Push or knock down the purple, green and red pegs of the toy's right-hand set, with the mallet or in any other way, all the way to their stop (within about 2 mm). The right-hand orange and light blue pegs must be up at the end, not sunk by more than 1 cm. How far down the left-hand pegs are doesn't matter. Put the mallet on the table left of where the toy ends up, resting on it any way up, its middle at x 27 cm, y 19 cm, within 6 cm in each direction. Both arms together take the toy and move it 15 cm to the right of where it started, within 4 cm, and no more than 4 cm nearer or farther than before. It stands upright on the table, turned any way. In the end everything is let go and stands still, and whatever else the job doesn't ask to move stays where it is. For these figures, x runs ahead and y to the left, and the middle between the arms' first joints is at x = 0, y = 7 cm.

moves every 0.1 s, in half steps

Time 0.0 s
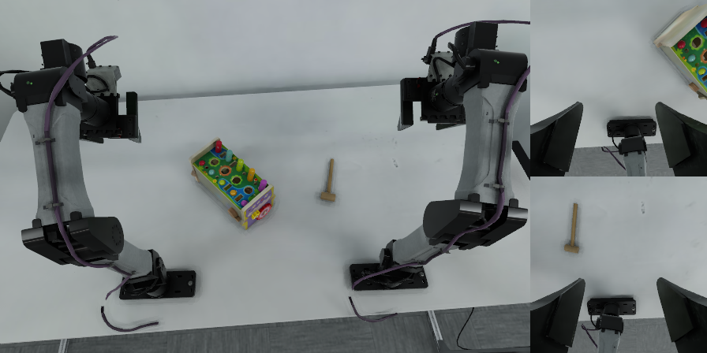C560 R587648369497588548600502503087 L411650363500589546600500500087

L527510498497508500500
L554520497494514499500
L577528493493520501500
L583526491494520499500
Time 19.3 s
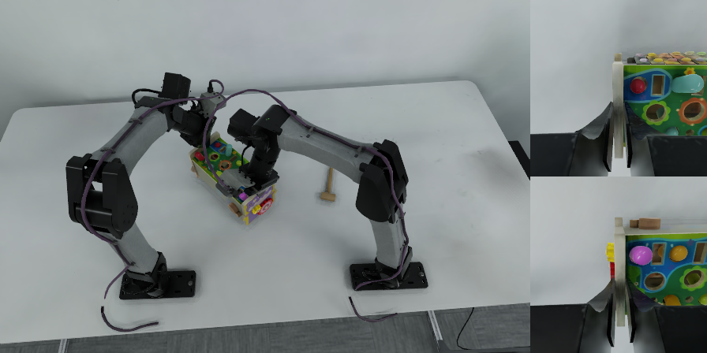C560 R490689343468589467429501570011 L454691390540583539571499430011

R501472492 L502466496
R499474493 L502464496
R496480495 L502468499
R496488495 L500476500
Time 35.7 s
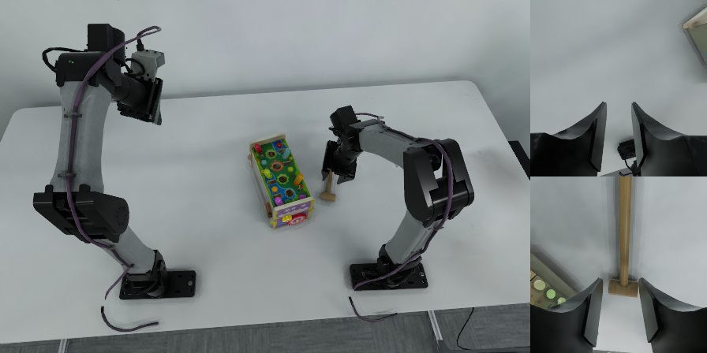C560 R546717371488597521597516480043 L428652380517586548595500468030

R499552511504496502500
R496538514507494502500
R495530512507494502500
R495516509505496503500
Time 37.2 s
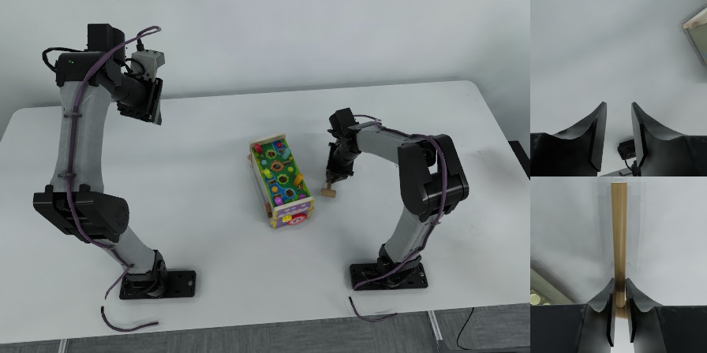C560 R546716374487596523597517481011 L428652380517586548595500468030

R499370496
R503418482
R507462471492498499490
R507476474492498499490
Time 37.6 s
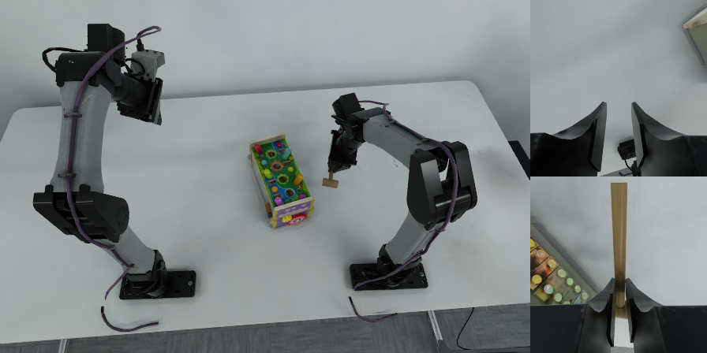C560 R546706375487596525597518482011 L428652380517586548595500468030

R503474485
R501474489
R498472494
R497474500
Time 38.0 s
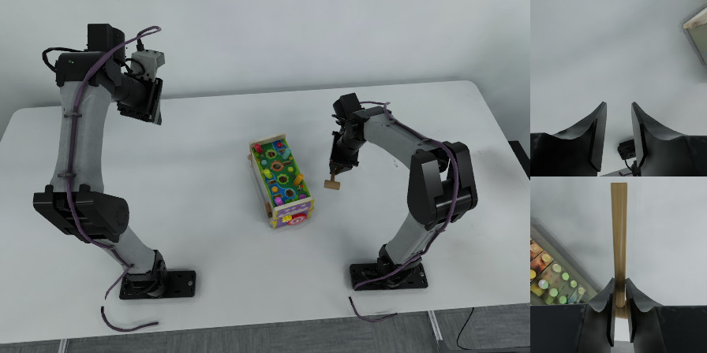C560 R547705373488597522597517482011 L428652380517586548595500468030

R497480503
R498490501
hold
hold
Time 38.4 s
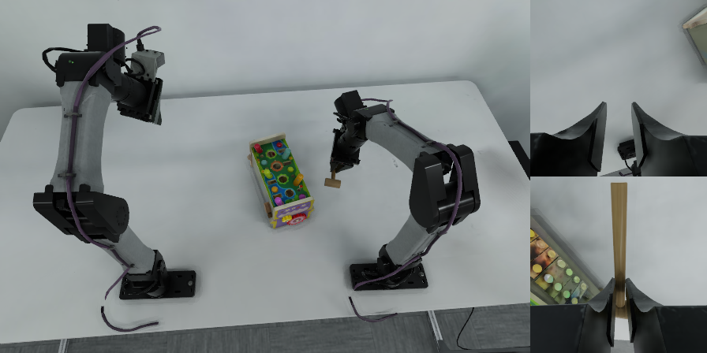C560 R547703373487596524597517482011 L428652380517586548595500468030

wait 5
R498472501501498502490
R498444501503494500490
R496400501504490502490
R496370495504488502490
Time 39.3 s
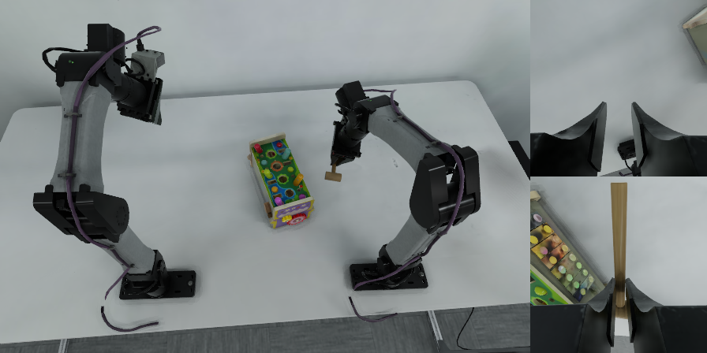C560 R546693375485595527597519485011 L428652380517586548595500468030

R485360482501484502490
R473364468497480500490
R453404456490482498490
R435440450485482497490
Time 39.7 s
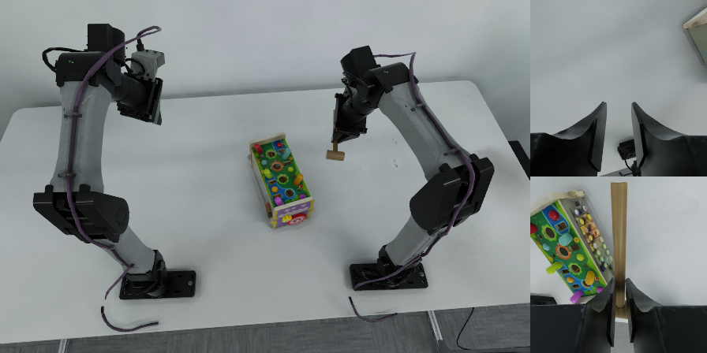C560 R541668375480592533597523495011 L428652380517586548595500468030

R428476451479484494490
R449504464478492492490
R444518473482496494490
R434524474485498494490
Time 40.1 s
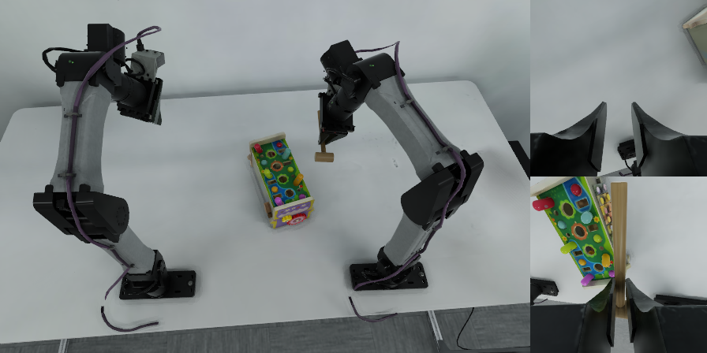C560 R531665370478594527598522503011 L428652380517586548595500468030

R414524475488496495490
R430522485491500495490
R434526490492502494490
R431526489492502494490
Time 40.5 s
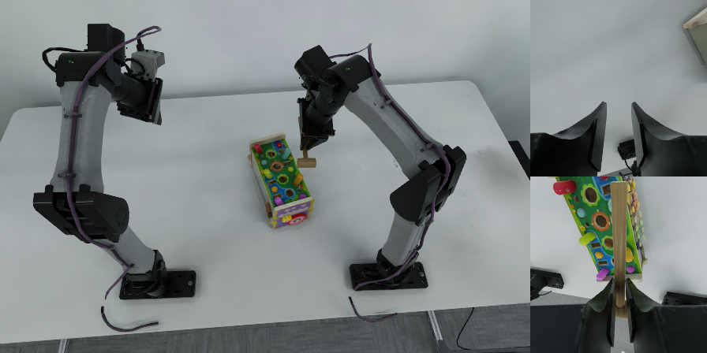C560 R520665367476594523597523507011 L428652380517586548595500468030

R417528488494500492490
R433530488494500492490
R434532490496502495490
R433530491499504496490
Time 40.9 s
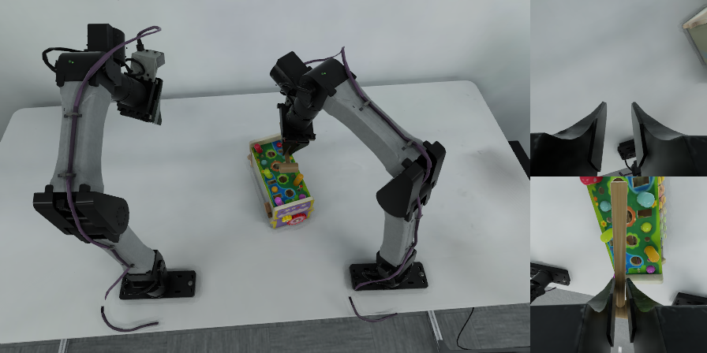C560 R508666364474595520596524510011 L428652380517586548595500468030

R417528491502502499490
R428528492
R427532496504502502490
R422530503507502505490
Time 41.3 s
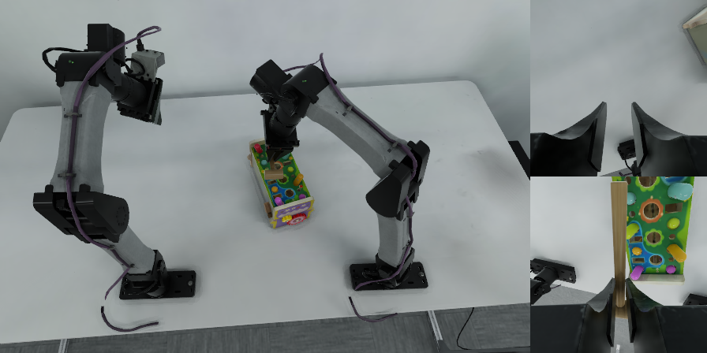C560 R498668359472594518596525513011 L428652380517586548595500468030

R402528501510500510490
R414528506509500508490
R411532506510500510490
R408534508511500514490
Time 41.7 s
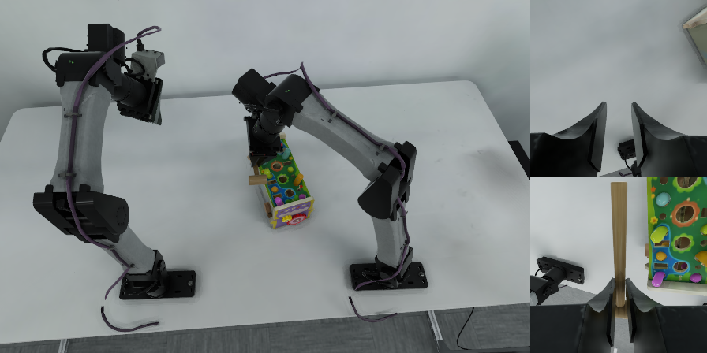C560 R487669357467592520594530518011 L428652380517586548595500468030

R394536504513498515490
R410534504510500512490
R414554506509498508490
R417568509509498508490
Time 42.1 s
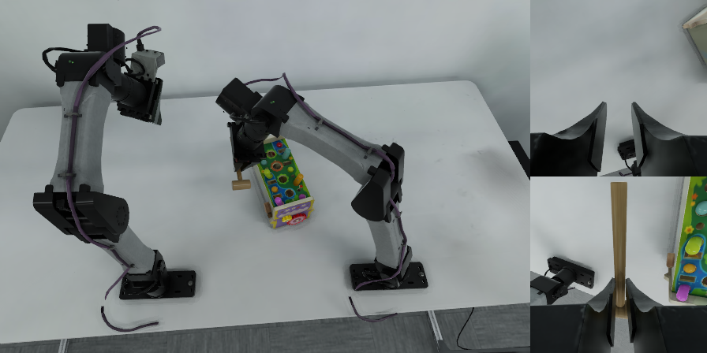C560 R476671355460589521591535523011 L428652380517586548595500468030

R410580507509496508490
R427578503507498505490
R440592506502498496490
R452604508500498490490
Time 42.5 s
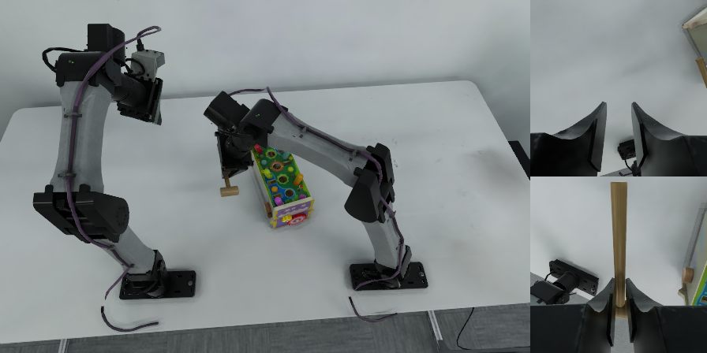C560 R468679354457588521589537527011 L428652380517586548595500468030

R455618509499496486490
R463600505498496488490
R471598503500494487490
R478598502501492489490
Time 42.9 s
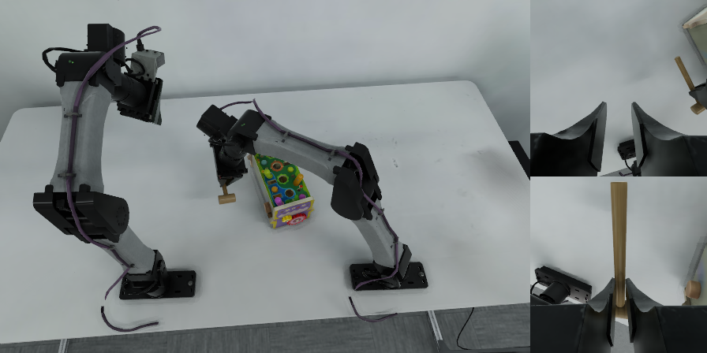C560 R466690354462591517591532527011 L428652380517586548595500468030

R481614503500492487490
R486608501499492486490
R490618498497492484490
R490620498497490484490
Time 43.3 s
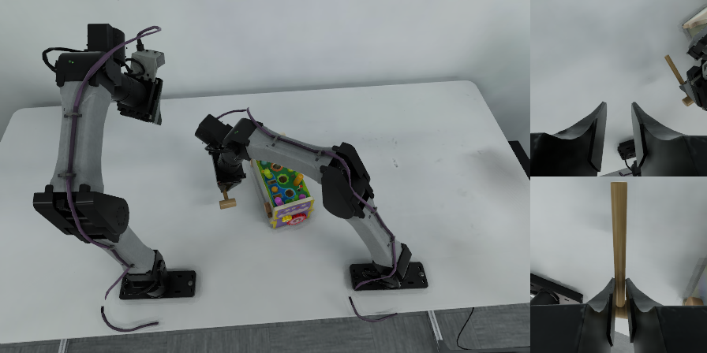C560 R465700355466593515591528530011 L428652380517586548595500468030

R492628496496488483490
R493610495496490485490
R495604494498494488490
R495592494501496494490
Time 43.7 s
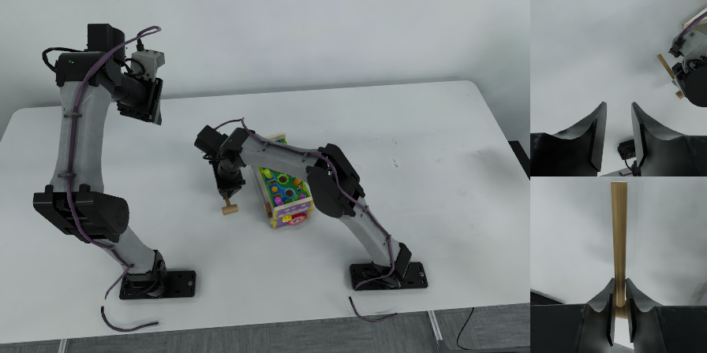C560 R464713355471595512592524532011 L428652380517586548595500468030

R493586495
R495584494
R493570495
R496560493
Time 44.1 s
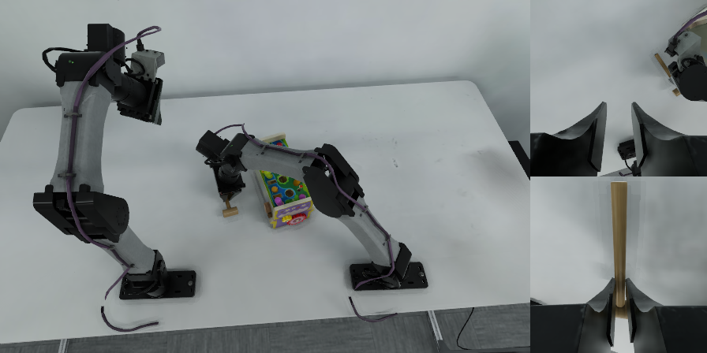C560 R464717356470595512591524533011 L428652380517586548595500468030

R498554491501498494521
R501554492499498493521
R502552490499498493518
R504552489499498493500
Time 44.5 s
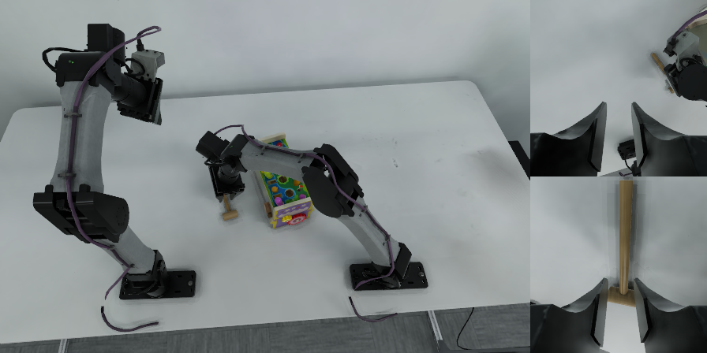C560 R463719356470594513591525533031 L428652380517586548595500468030

R505548488498498491500
R502532490498498494500
R499512498
R498466501
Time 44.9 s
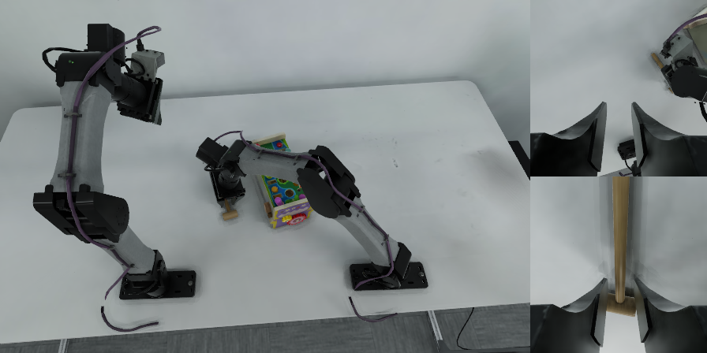C560 R464723354472595511591523534031 L428652380517586548595500468030

R498426501
R498382501503500503500
R500350500505500506500
R511338494504500507500
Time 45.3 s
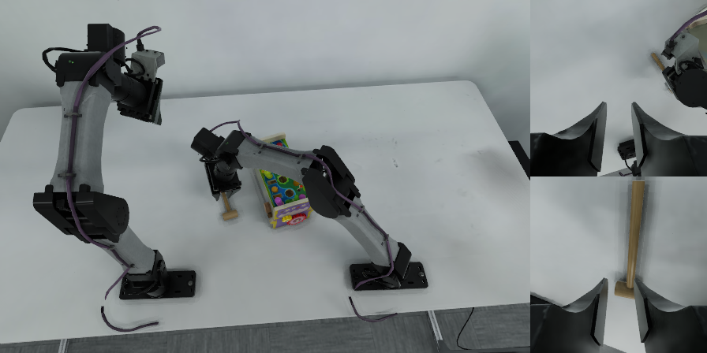C560 R461712356470594512591525534031 L428652380517586548595500468030

R516320492505500509500
R518350490505500509500
R519384489505500506500
R525424487
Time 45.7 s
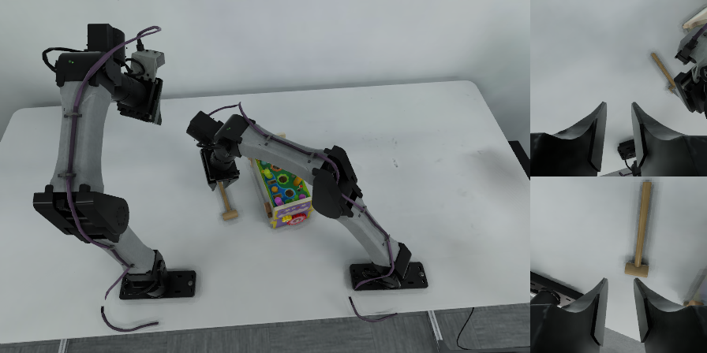C560 R461699356467593514590527535031 L428652380517586548595500468030

R519444489
R515446493
R510444497504502505500
R507444499504502507500
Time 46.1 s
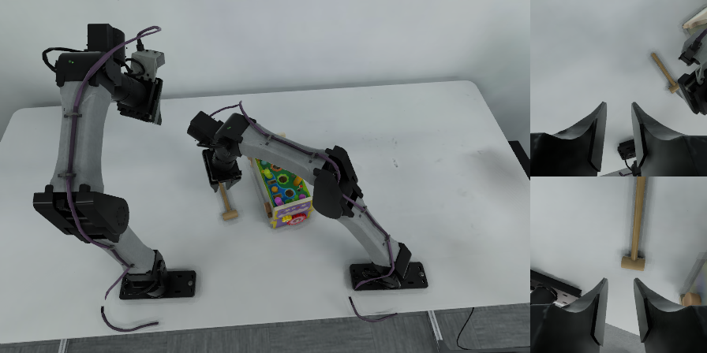C560 R463697354469594513590525535031 L428652380517586548595500468030

R503452500504502507500
R501470502502502506500
R500492503
R501510502
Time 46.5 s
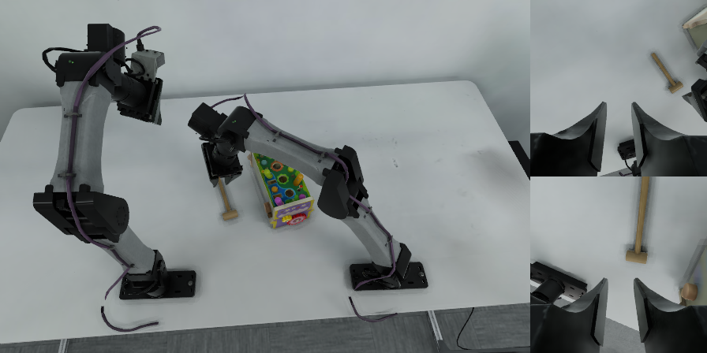C560 R463690354465593515589528535031 L428652380517586548595500468030

R501514502
R500514503
R500514503
R500514503
R500514503
R498514501
R498514501
R498512501
R498512501
R497512500
R497512500
R498512501
R498510501
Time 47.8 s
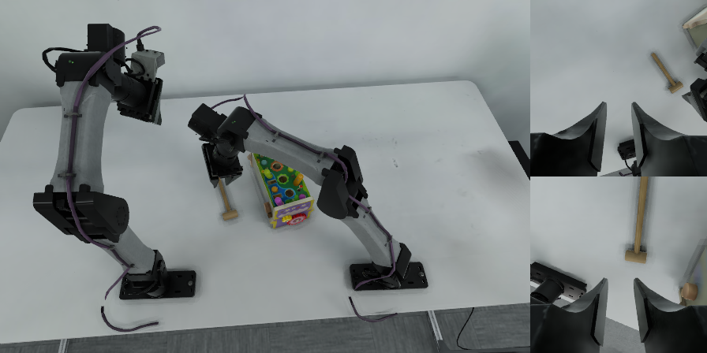C560 R463691354466593514590527535031 L428652380517586548595500468030

R498506501
hold
hold
hold
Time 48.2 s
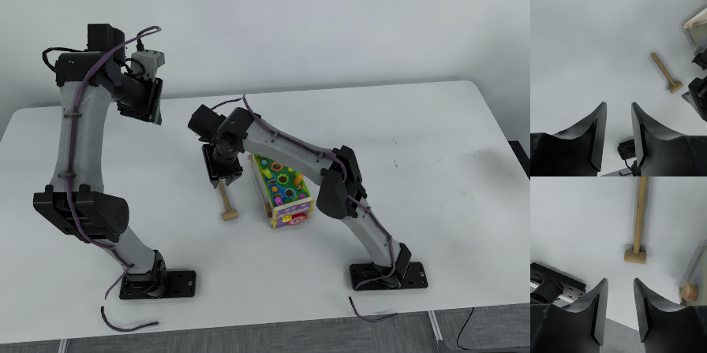C560 R463691354467593514590527535031 L428652380517586548595500468030

hold
hold
hold
hold
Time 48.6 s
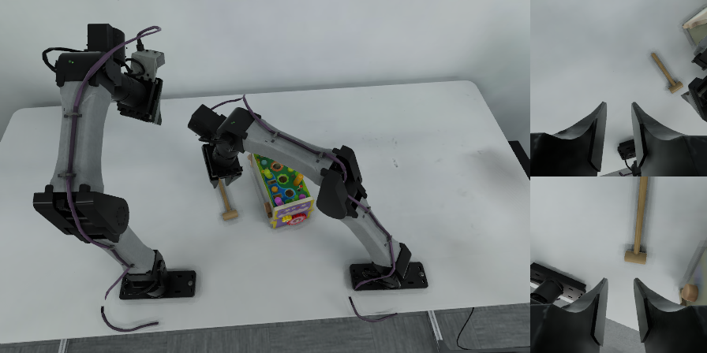C560 R463691354466593514590527535031 L428652380517586548595500468030

hold
hold
hold
hold
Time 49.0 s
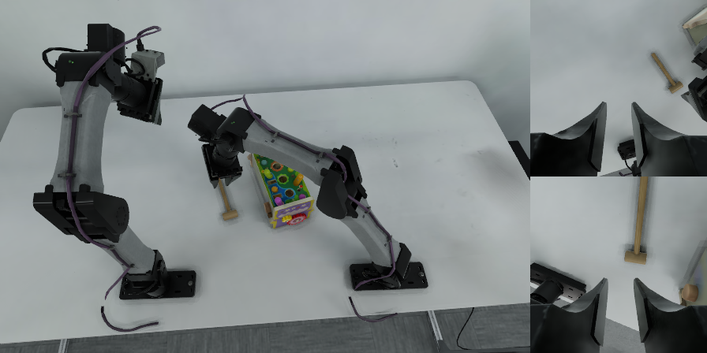C560 R463691354466593514590527535031 L428652380517586548595500468030

hold
hold
hold
hold
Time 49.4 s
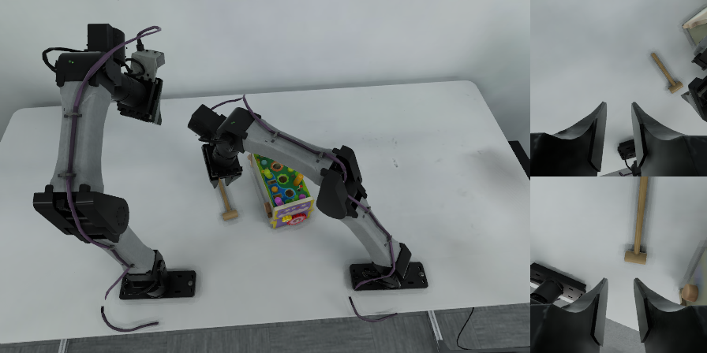C560 R463691354466593514590527535031 L428652380517586548595500468030

done
